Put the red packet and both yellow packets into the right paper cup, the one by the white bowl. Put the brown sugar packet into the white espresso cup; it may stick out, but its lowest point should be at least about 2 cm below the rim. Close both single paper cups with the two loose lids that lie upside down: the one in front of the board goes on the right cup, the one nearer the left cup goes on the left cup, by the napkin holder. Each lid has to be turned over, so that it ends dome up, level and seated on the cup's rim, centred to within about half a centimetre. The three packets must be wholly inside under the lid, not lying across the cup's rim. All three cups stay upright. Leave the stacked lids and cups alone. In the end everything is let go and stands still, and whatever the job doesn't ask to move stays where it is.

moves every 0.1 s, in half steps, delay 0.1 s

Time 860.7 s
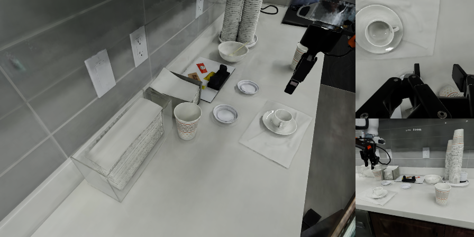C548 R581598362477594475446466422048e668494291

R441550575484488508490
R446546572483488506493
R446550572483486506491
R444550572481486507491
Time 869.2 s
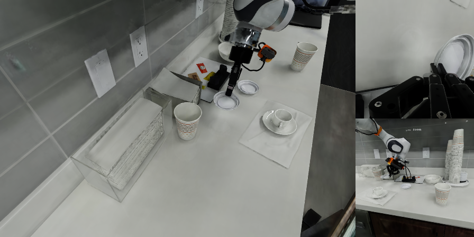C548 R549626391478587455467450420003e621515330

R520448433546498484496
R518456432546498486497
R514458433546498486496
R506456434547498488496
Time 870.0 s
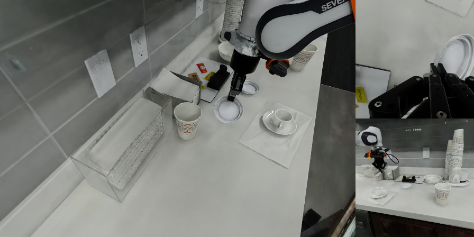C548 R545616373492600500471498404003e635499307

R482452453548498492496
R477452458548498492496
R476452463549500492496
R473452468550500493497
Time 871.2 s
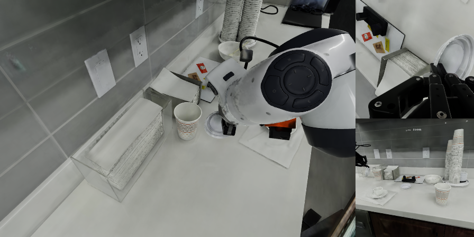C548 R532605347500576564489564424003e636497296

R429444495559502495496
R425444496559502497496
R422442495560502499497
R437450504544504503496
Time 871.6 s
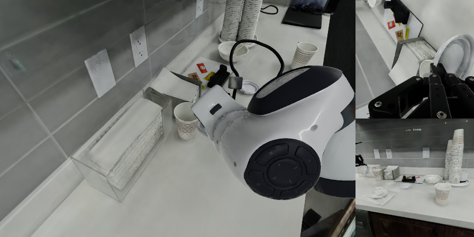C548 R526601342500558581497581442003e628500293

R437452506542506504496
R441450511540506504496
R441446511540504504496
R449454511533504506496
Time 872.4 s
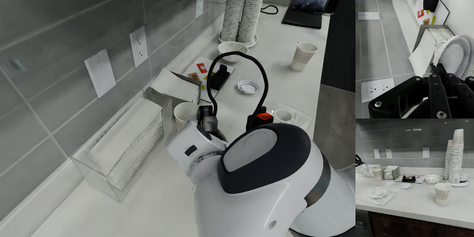C548 R516598338499535593504593465003e615506288

R460456512527504510496
R460456512525504508496
R464458511523506509496
R470458514519506510496
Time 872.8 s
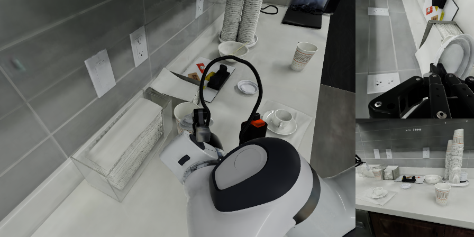C548 R513597338497529596505596471003e612509287

R475458515517506510496
R477460516515506511496
R480458518513506511496
R482458517513506511496
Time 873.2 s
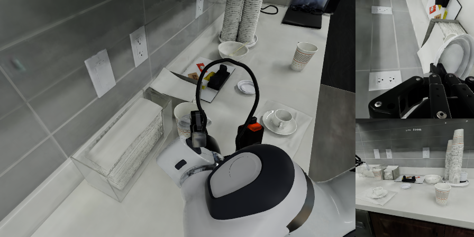C548 R511596337497526597506596474003e610510287

R483466515509506510496
R488480509506504509496
R493492506503504505496
R499500504
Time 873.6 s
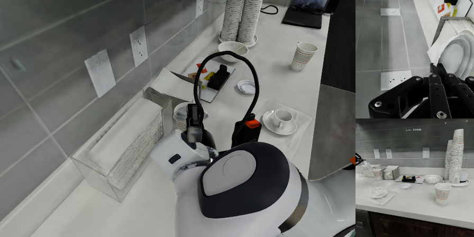C548 R509591339499521598501598479003e609511287

R501502504
hold
hold
hold
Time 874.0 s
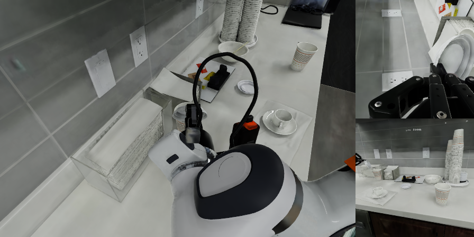C548 R509592339499520598500598480003e608512287

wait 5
R502508514514498498496
R502516531529498499496
R503528545541500500496
R504540548546500501496
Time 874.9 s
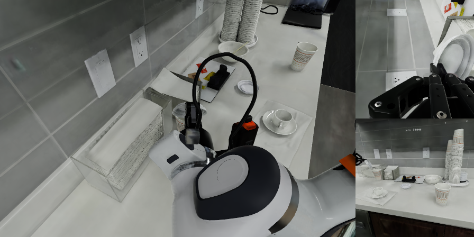C548 R509591342499514599500599486003e606513287

R501536535537500501496
R499534521529500501496
R496526507523500502496
R493520504519500503496
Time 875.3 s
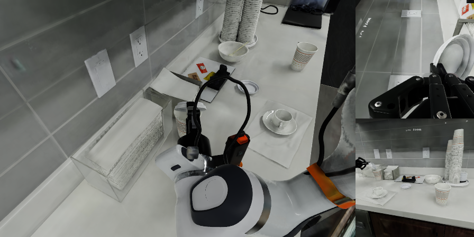C548 R510598349499497600501600503003e599520286

R492516502517500502496
R492516500513500501496
R494516500511500501496
R493516498509500502496
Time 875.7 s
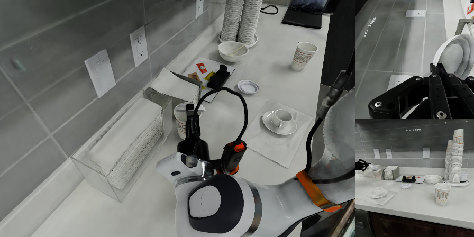C548 R510601350499491600501600509003e596524285

R495516497509500502497
R495516495509500502496
R495510495509500502496
R495504495507500502496
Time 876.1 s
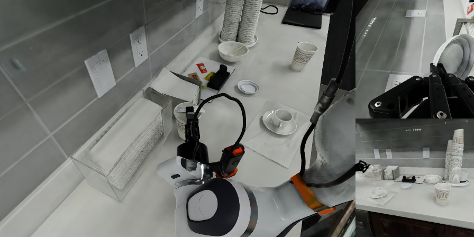C548 R510603350499489599500599511003e594526285

R495500495
R495498497
R495498497
R497498497
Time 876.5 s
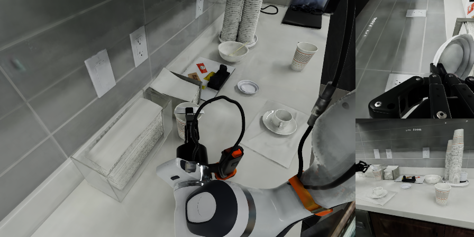C548 R509603350499488599500599512003e594527285

R497500497
R499502496
hold
hold
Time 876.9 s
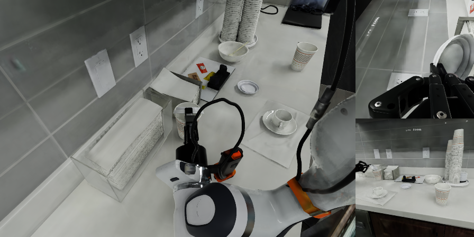C548 R509603349498486599499599514003e593527284

hold
hold
R501498496489500499497
R502498491481500499496
R503504487470500497514
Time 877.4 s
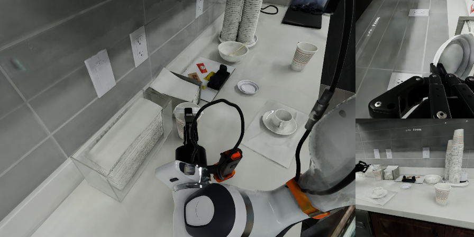C548 R509603349498486599499599514003e593527284

R506508484460502498514
R509512485453502495522
R510514489451500494513
R514516497449500492513
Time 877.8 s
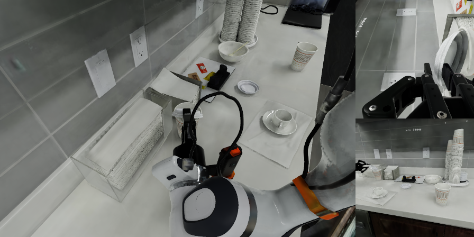C548 R507605347499500600497600500023e596524285

R516518498449498492507
R519520501450498492512
R521518501451498494507
R521518501451496494511
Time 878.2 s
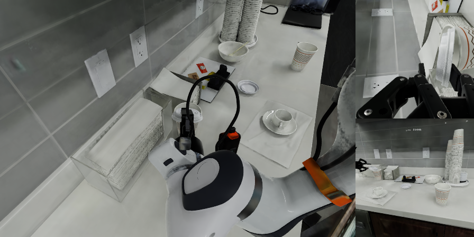C548 R506607348500521598497598479038e600519289

R521518501451496494506
R519516503453496493512
R520514505453496493507
R518512508453494493512
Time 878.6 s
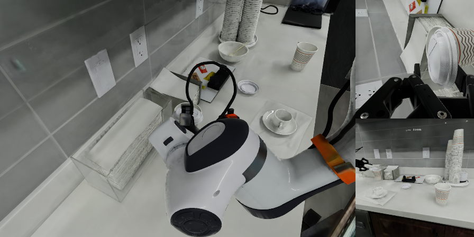C548 R507610350500541591497591459050e605514293

R519510510455494495506
R518506512455494495509
R518506512456494497505
R517506510458494496509
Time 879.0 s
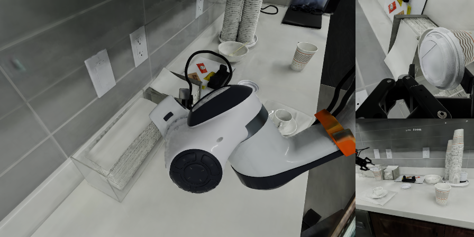C548 R507612354500558582498582442062e608511298

R517508510458494496505
R515508509458494496510
R512508507458494498505
R511502501469492500500
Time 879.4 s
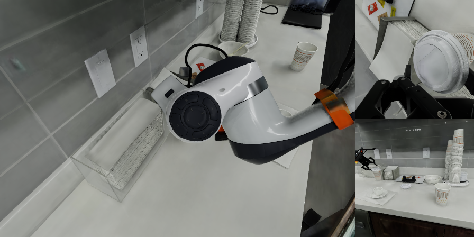C548 R508615358501572569498569428072e611510302

R506502499471492499505
R505504495471492499505
R504504493471494499500
R503502497469494500500
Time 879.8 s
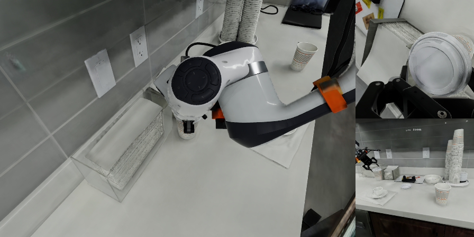C548 R509617360501581559499559419079e613509305

R500502500469494500500
R498502500469492502500
R495498497478492502508
R494496493484492502508
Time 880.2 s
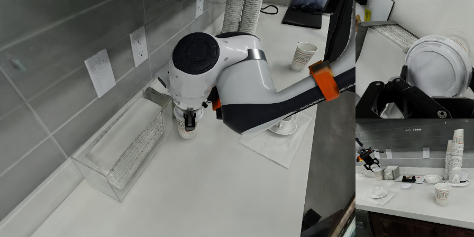C548 R510618361502587548499548413080e613509308

R493494489490494502506
R492494485492494502500
R493492487492494502500
R493492489494494501500
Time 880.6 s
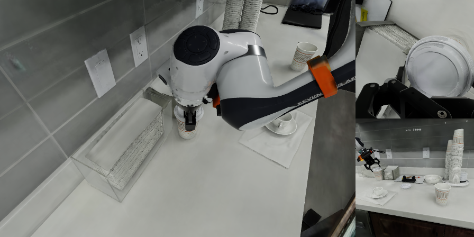C548 R509619361502589546500546411087e614509308

R496492493494496501500
R499494496
R501494498
R504496499
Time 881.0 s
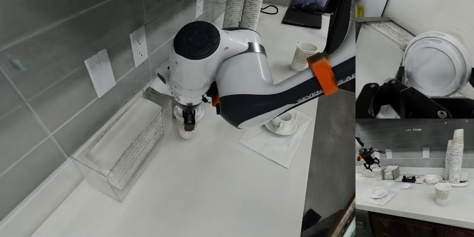C548 R508618360500590543501543410087e614509309

R504496499
R504500499
R504500499
R504502499
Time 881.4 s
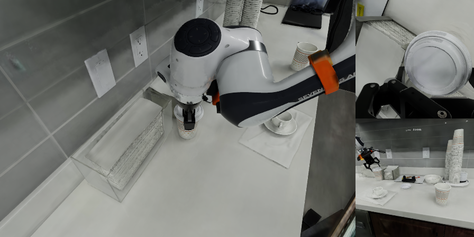C548 R508618360500590543501543410087e615509309

R504502499
R504502499
R504502499
R504502499
R504500499
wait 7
R500486485502500501500
R499472471
R501434465504502501500
R503402462509504502500
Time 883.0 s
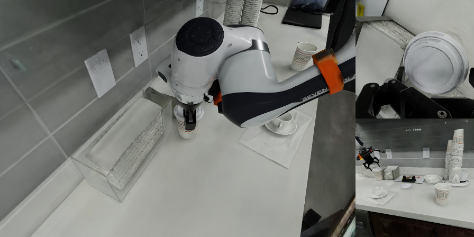C548 R508616359499590543502543410087e616508308

R513418503505518505500
R517446543501530510500
R515478552498530509500
R512500573496534509494
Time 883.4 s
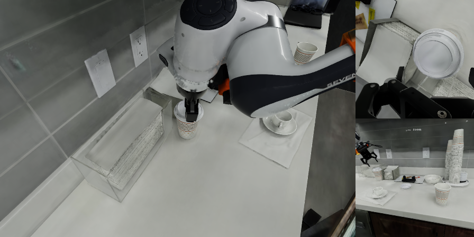C548 R510604358499590545495544411087e620504306

R509506582495538512494
R499506568494532510500
R495506576495532512500
R490508583493536514500
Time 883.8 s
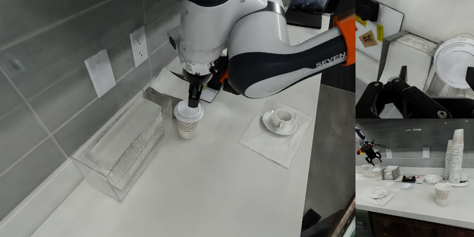C548 R514604368502591542479541411081e621504308

R487508569495530512500
R485510580495534514495
R487512586496536516495
R483512572495530514500
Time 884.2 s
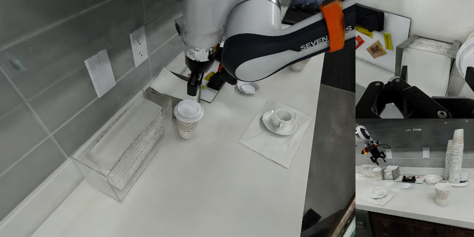C548 R517603378503592538464536414078e621506311

R486514582495532514500
R487514588493536514500
R484512574497532511500
R486516582495534514495
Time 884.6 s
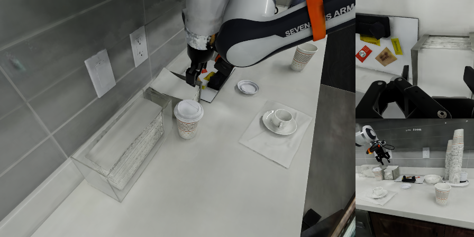C548 R518604389503594534449531419076e619508315

R485520588495536514495
R486518574497530511500
R486522584495534512500
R487526588495536514500
